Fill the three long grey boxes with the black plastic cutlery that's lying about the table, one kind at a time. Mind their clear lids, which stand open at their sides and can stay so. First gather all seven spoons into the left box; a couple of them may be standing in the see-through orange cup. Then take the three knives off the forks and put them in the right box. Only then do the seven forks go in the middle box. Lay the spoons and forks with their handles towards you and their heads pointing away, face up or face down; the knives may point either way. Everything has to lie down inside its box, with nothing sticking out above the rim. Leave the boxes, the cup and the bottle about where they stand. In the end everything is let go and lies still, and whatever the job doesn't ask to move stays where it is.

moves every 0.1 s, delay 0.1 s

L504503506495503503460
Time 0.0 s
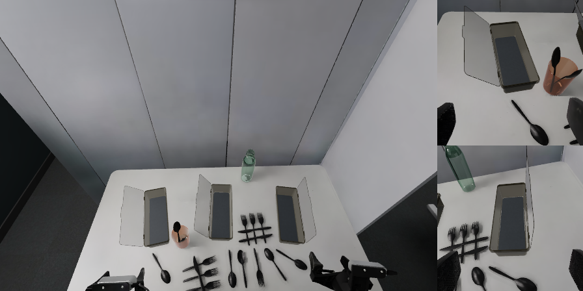C547 R591677303500549587599514492094 L436681292494554584599494511094

L508506511490507505460
L516513524482516508460
L522515534478523508474
L525518544479528504487
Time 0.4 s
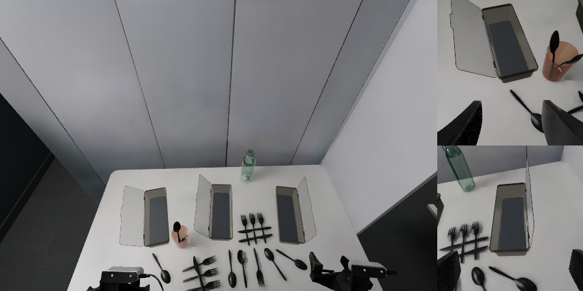C547 R591677303500549587599514492094 L439685295498566575600500502044

L526519550481530498500
L526520556486531490500
L525519559492531484500
L524520561499527479500
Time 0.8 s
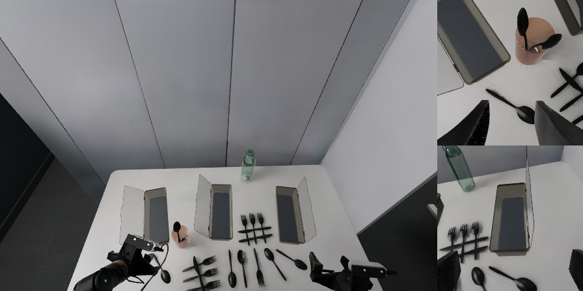C547 R591677303500549587599514492094 L446694310523582552595493470036

L521521561503524477500
L516522558507518478500
L512521555510513480500
L511519542509506487500
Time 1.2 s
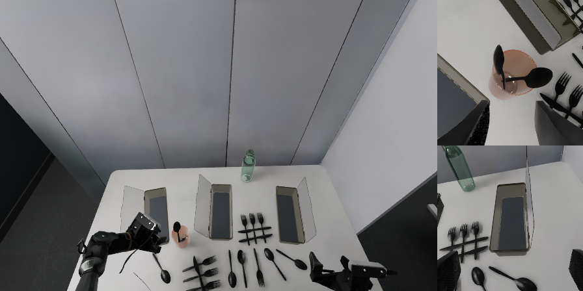C547 R591677303500549587599514492094 L453703329555573541579470447036

L512516532507503492500
L508509519504500496500
L506503510502500498500
L503499505
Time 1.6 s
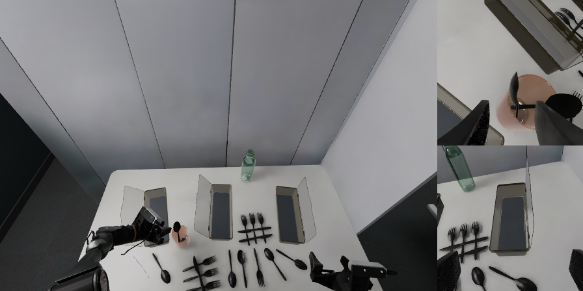C547 R591677303500549587599514492094 L455708338562565544575468442036

L502499503
L502499502
L502499502
L502499502
L501499502
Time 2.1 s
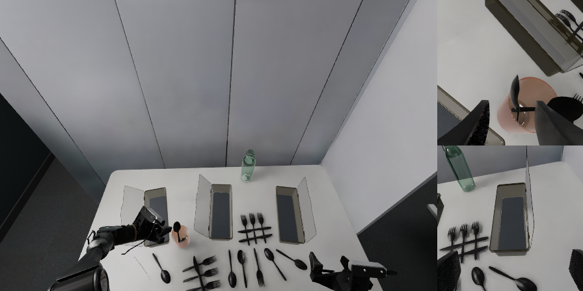C547 R591677303500549587599514492094 L455708339562565544575467443036

hold
hold
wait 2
L506504503500501499500
L512507506
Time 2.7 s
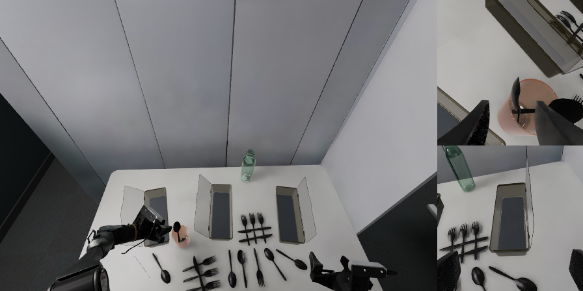C547 R591677303500549587599514492094 L455708339562564544575467442036

L518514510
L521518514501500500500
L518518513
L513515509
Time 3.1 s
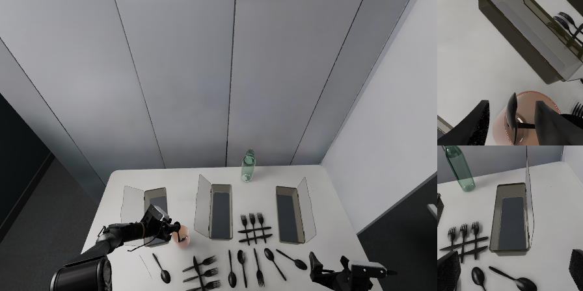C547 R591677303500549587599514492094 L462712343564563543573466441036

L506509505
L502505501
L500503499
L500502498
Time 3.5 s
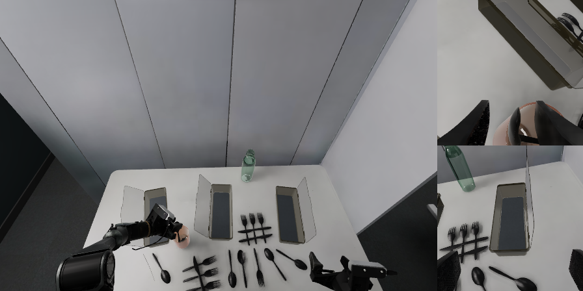C547 R591677303500549587599514492094 L464715345564563544574467441036

L499502498499500500464
L499503498499500500464
L499502498499500500478
L500502498
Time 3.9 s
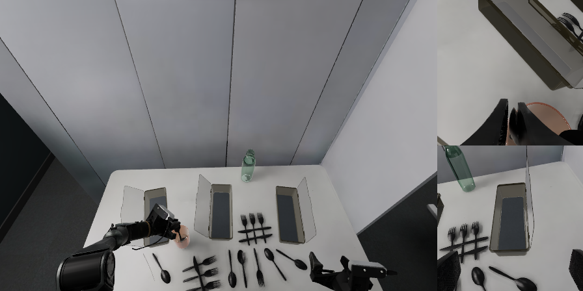C547 R591677303500549587599514492094 L464715345564563544574467441005

L500494500
L499487501
L499471505
L499456509
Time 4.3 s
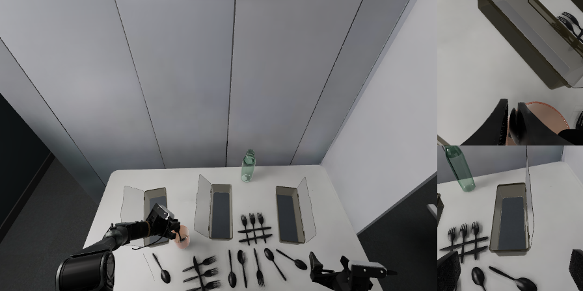C547 R591677303500549587599514492094 L464714345563564543574466442005

L500444512
L500440511
L500447508
L499456505
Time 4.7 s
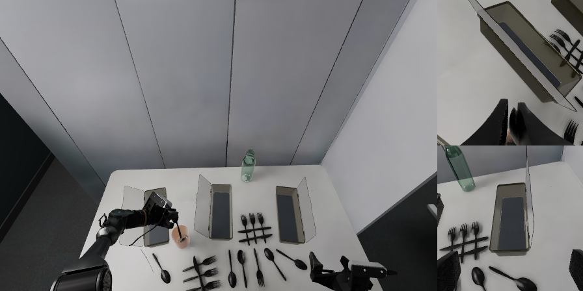C547 R591677303500549587599514492094 L464698349563564544574467441005

L499472502
L499485500
L499492500
L499494500
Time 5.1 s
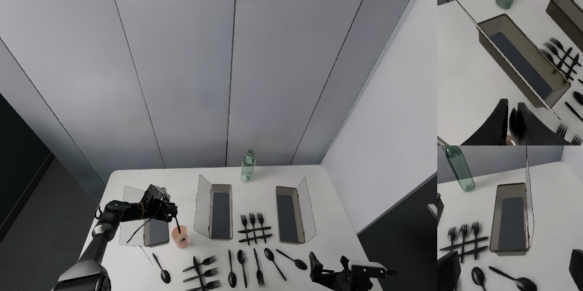C547 R591677303500549587599514492094 L464691350564564543573466441005

L499493500
L499493500
L500494500
L500496501
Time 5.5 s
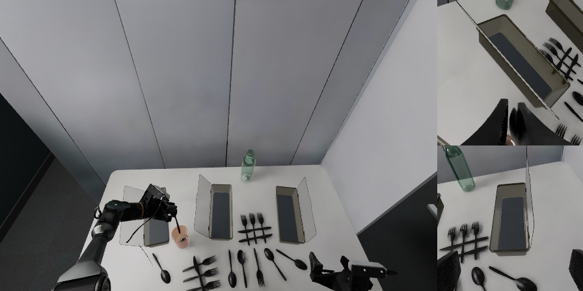C547 R591677303500549587599514492094 L463690350564564543573466441005

hold
hold
hold
hold
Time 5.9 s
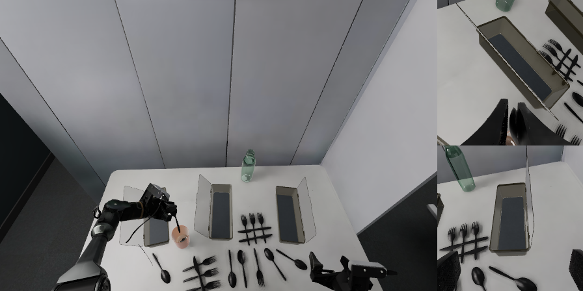C547 R591677303500549587599514492094 L463689350564563543573467441005

R491500503496492499460 L492501502495498503496
R482501507492485497460 L484502504490496505496
R463501513486469493460 L470511508478490510496
R447499517481457490475 L459521511469484514496
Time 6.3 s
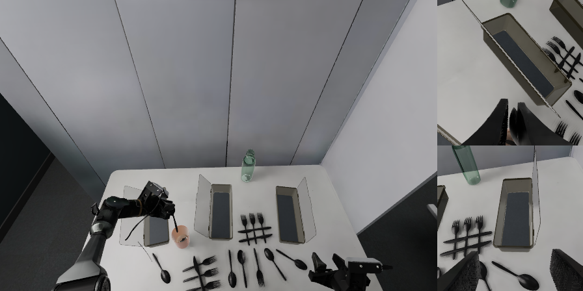C547 R588678305493554584599512500054 L460688351561568541576466444005

R431499519480446487487 L451539515463476519496
R423499519482441484500 L447552517461471523496
R415500518488440483500 L449563516464469526496
R411500518494441483500 L454568514467469528496
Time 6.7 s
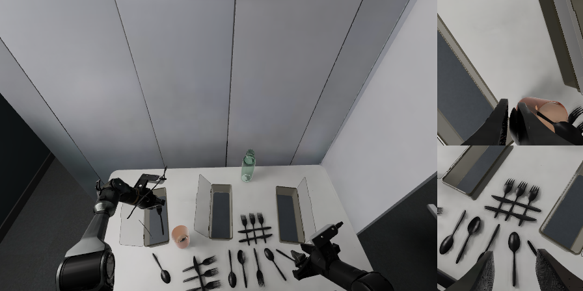C547 R566679309462576553584504555035 L444699356536590523592468480005

R409501517501444485500 L464558509475475524496
R408502515506447487500 L473546504481481520496
R407504515510451489500 L485526501489490512496
R407505515513454491500 L494513500495495506496
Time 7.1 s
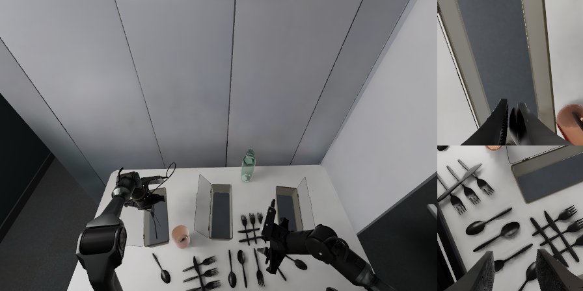C547 R537681314453586522535495594035 L433717358510600501599490513005

R409510518514458493500 L499505500498499502496
R411513520516461494500 L501503501
R414521522516464495500 L502503501
R416526523516465495500 L502504500
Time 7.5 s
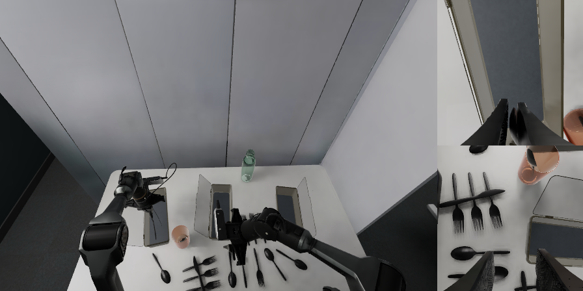C547 R508687318454588510487482598035 L431718358507600498598494516005

R423533524516469496500 L501504500
R429537523515472497500 L501503500
R447534517512480498500
R462529512508486500500
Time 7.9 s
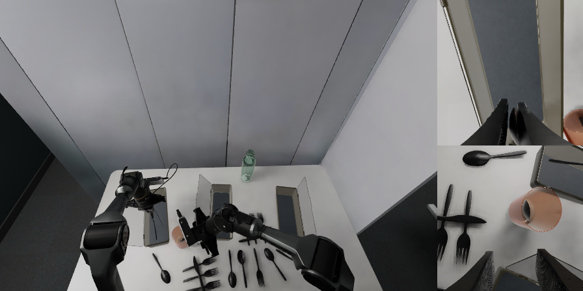C547 R484699325456590506455472584035 L432718358507600497599494516005

R479515507505493501500
R488504505504496501500
R492497502503498502500
R494495502502499502500
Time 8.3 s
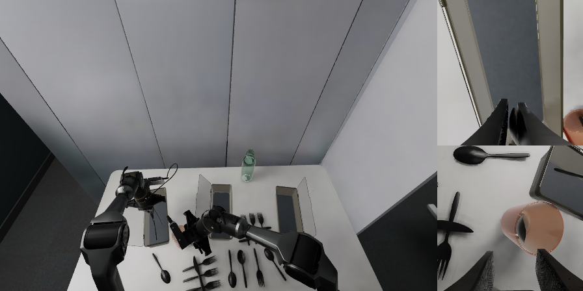C547 R478706326457590506447469579035 L432719358507600497599494515005

R495496502
R495497502
R496497502
R497499501
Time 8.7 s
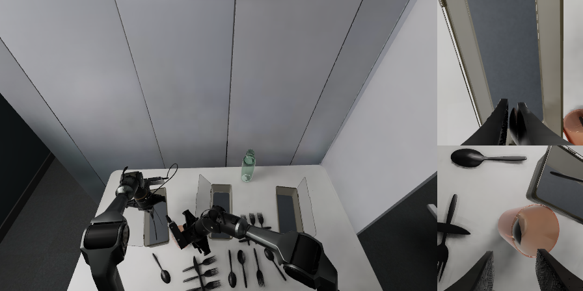C547 R477705327455589507448468579035 L432719358507600497599494515005

hold
hold
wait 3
R493512501 L501507503498500500496
R486523501 L503514506495501500496
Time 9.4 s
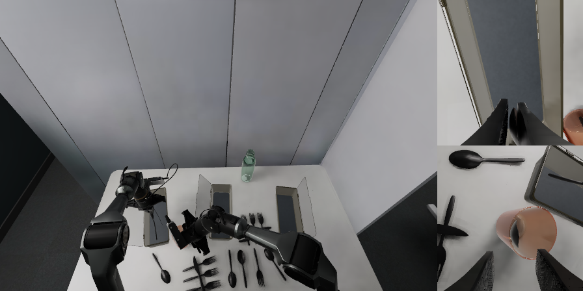C547 R476705327455589507447467578035 L432719358507600497599494515005

R482530501 L505524513495501500496
R483531502 L506528518496500500496
R489519502 L505524516
R495508501 L504518514
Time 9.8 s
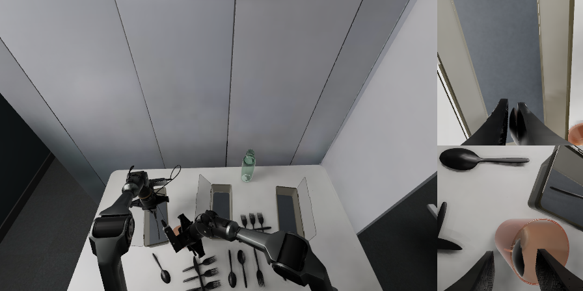C547 R471715327456589507447467578035 L433727361507599491599495515005

R498500501 L502508511
R499498500 L501502508
R500498500 L500498507502500500538
L500498506502500500538
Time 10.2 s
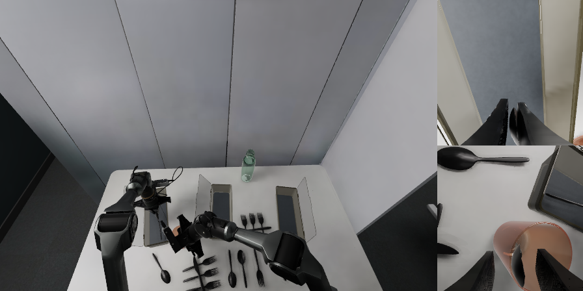C547 R471716327456589507447467578035 L434731363507599489599495515010

R500499500501500501465 L500498505502500500528
R500499500501500501465 L499498505502500500508
R501499499500500500479 L499498504
R502500499500500500494 L500498503
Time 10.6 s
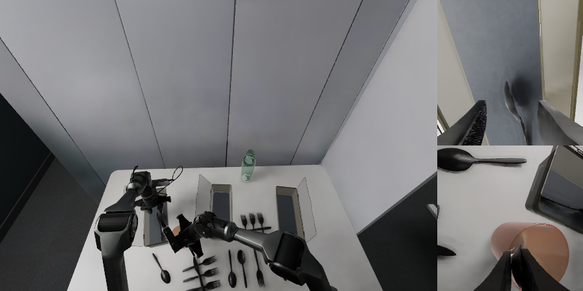C547 R470716328455589508447466578006 L434731363507599490599495515041

R503493497500500499494
R503486496500500499494
R503469493
R504456492
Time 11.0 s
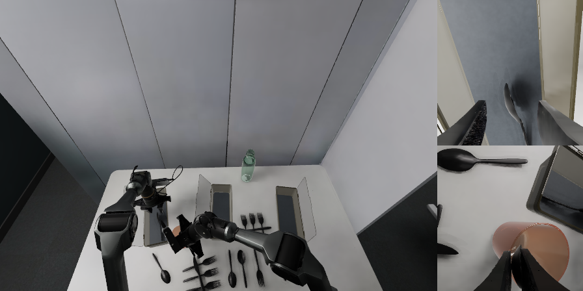C547 R471715327455589508447466578006 L434731364507599491599495515041

R505445490
R506440489
R506448490
R506458492
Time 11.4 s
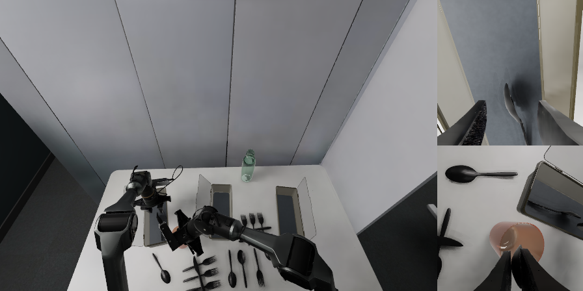C547 R471698324454589508447465577006 L434731364507599491599495515041

R505475495
R504488497
R502495498
R502497499
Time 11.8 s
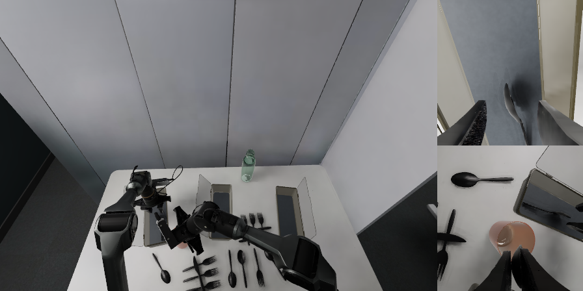C547 R472690323455589508447466577006 L434731364507599491599495515041

R501496499
R501496500
R501497500
R501498500
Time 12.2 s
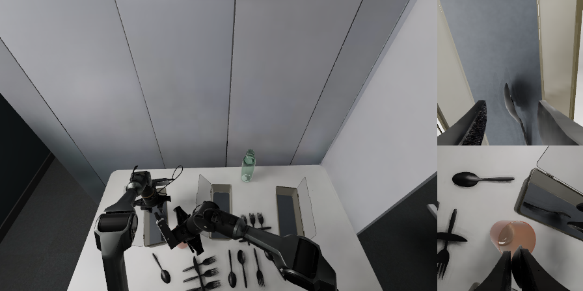C547 R472690323455589508447466578006 L434731364507599491599495515041

hold
hold
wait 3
R501495500497501501494 L496499496499500503460
R503490499495503502494 L492499492499500506460
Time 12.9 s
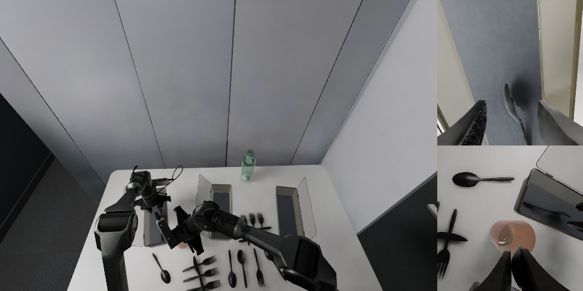C547 R472690323455589508447466578006 L434731364507599491599495515034

R508490498487509504494 L492500489498500507473
R513491497479516507494 L493503487497500507493
R520495498467525510494 L496506488497500506500
R525500497458532512494 L498508490498499506500
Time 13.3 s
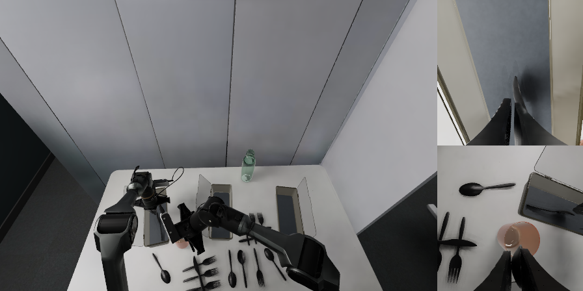C547 R475686322452588501457475587006 L432730362500599490599501515000

R526506499452537511494 L500509492498499504500
R524508503450539511494 L502509494499499503500
R522514507449540509494 L506508496499500499500
R522520509449540507494 L509509497499500496500
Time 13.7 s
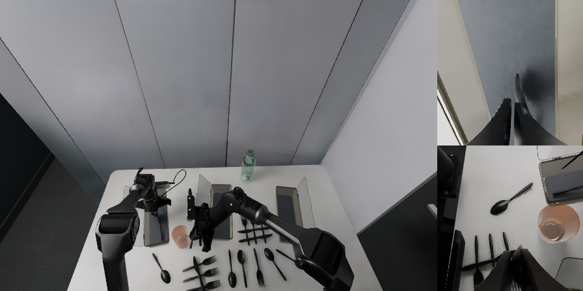C547 R485687321441578480497522597006 L433732361497599490599505515000

R521524511449540505494 L513507498500500492500
R521526513448540504494 L517507498500500489500
R522526514449541504494 L514507497500501491500
R522526515449541504494 L507506496499500495500
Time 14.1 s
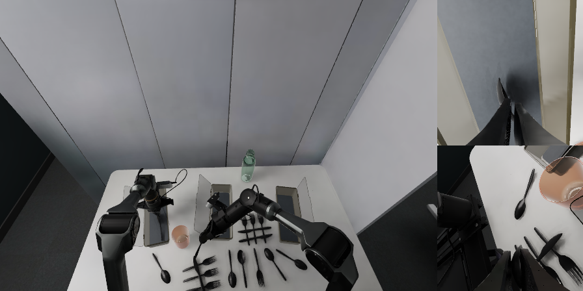C547 R492694323427562471534570563006 L437733362504600492599498514000

R522527516452540504494 L501505496
R522526516454539504494 L499504496
R518522514463532503494 L499504495
R514519512471525502494 L499504495
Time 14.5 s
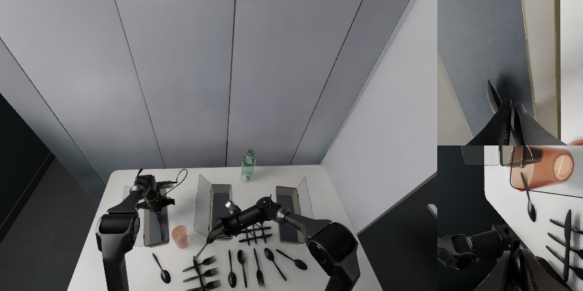C547 R499701326414546478547588503006 L438733362506600492599495514000

R508513508483515501494 L499504496
R505510506491508500494 L500503497
R503508504496504500494 L500502498
R503508503497503499494 L500502498
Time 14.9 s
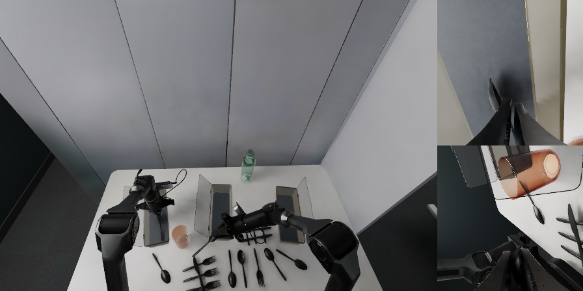C547 R501703328411542484545587481006 L438733361507599492599495515000

R503509502497503499494
R503509502497503499494
R502507502
R501504502
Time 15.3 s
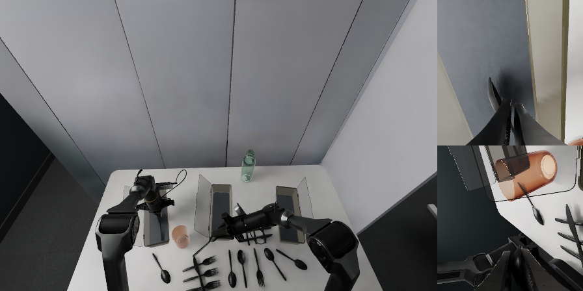C547 R502704329411542484545587478006 L438734361507599491599495515000

R500502501
hold
hold
hold
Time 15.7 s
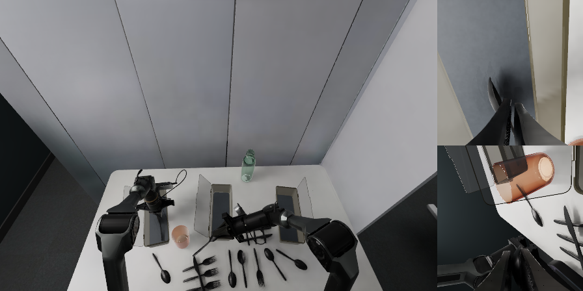C547 R502705329411542485545586477006 L438734361507599491599495515000

hold
L501505501500500502500
L501509501499500504500
L501510501499500504500
L499508501499500505500
L495503501500501507500
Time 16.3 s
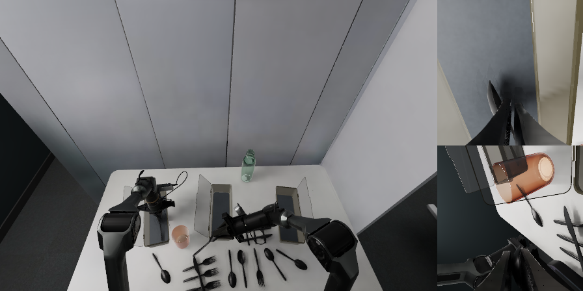C547 R502705329411542485545587477006 L438736360505599489599497516000

L491500501500500510500
L488498501499500512500
L487497500499500512500
L488495500499500509500
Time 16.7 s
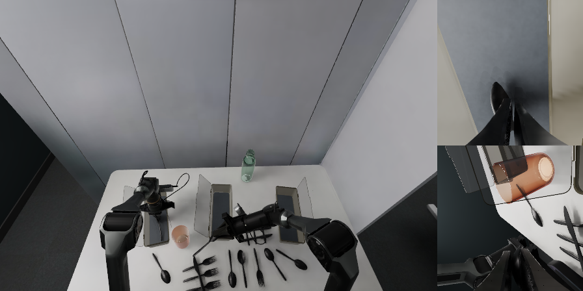C547 R502705329411542485545587477006 L435737360496599488599506516000

L489492499499500506500
L493493500500500504500
L496493501
L499494502
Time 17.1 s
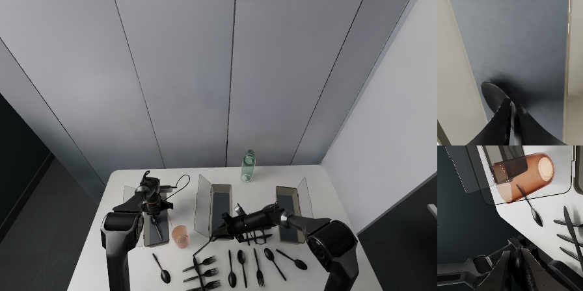C547 R502705329411542485545587477006 L433737359491599486598512515000

L499494502
L500494502
L500494502
L500494501
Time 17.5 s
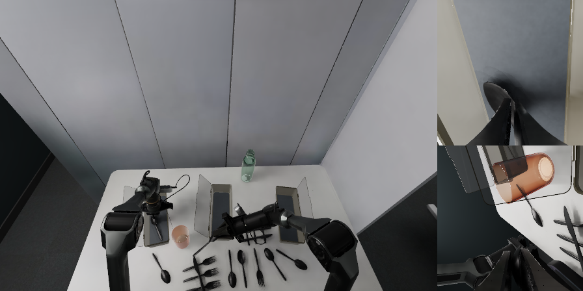C547 R502705329411542485545587477006 L432737359490599486598512515000

L499495501
L500497501
hold
hold
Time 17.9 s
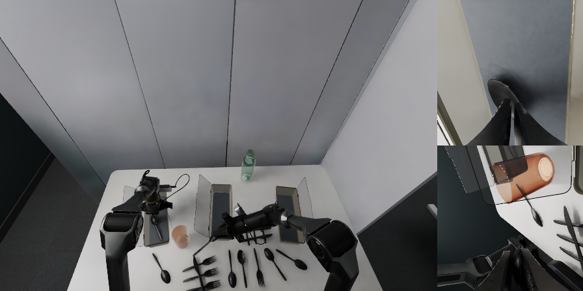C547 R502705329411542485545587477006 L432735359489598487598513516000

hold
L502493498500501500522
L504486495500501500522
L510473486500504496515
L516464478499508492500
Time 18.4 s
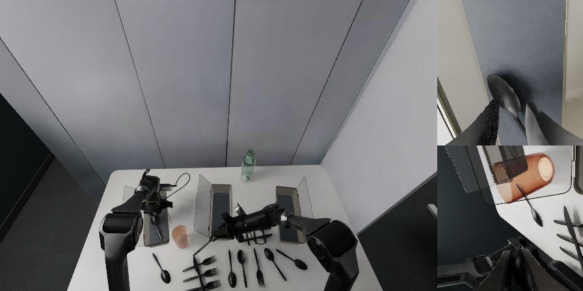C547 R502705329411542485545587477006 L433732359489599488598513515021

L531458465501521480500
L545457456503532469500
L557460449508541462509
L562464447512544460509
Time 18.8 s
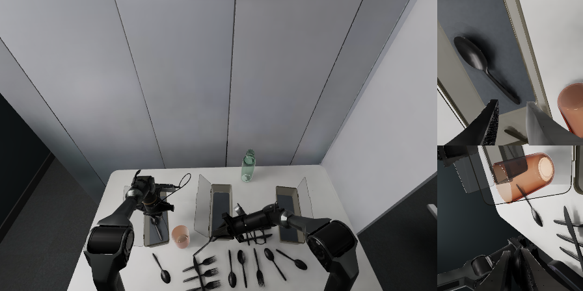C547 R502705329411542485545587477006 L443717349508599493599492491023

L566472446516543461505
L569479445518541463500
L567487447520537466500
L564491451522533468500
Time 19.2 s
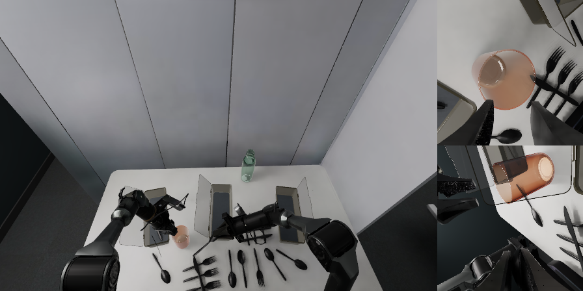C547 R502705329411542485545587477006 L464708331545589496573460445029

L552495463519524474500
L540498473516517480500
L522500487510508489500
L511501496505503495500
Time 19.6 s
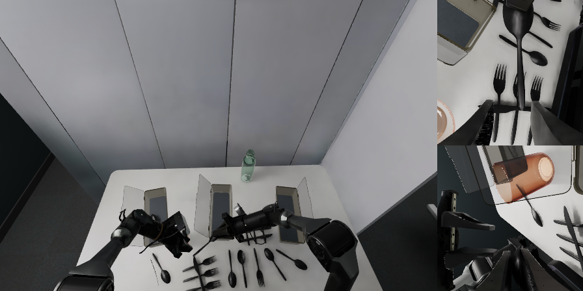C547 R502705329411542485545587477006 L480706319567574496542458420029

L504501501
L502502501
L501502501
L501502501
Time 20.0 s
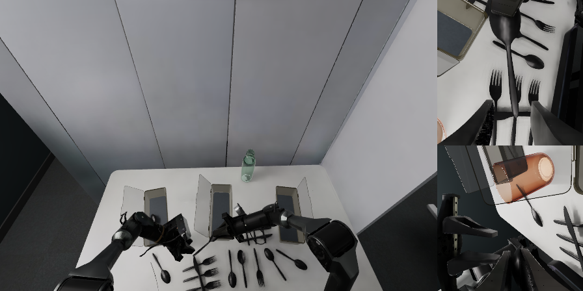C547 R502705329411542485545587477006 L482706318568573496539459417029

hold
hold
hold
hold
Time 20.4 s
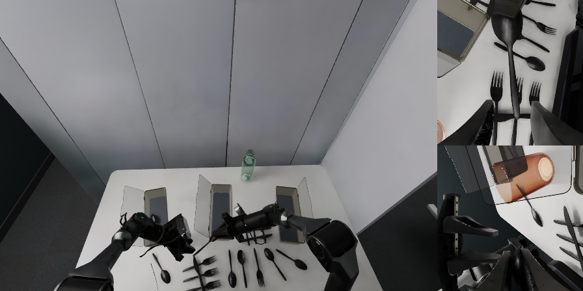C547 R502705329411542485545587477006 L482706319569573497540459418029

hold
L509508499500500499500
L518516499
L522521498
L521521499
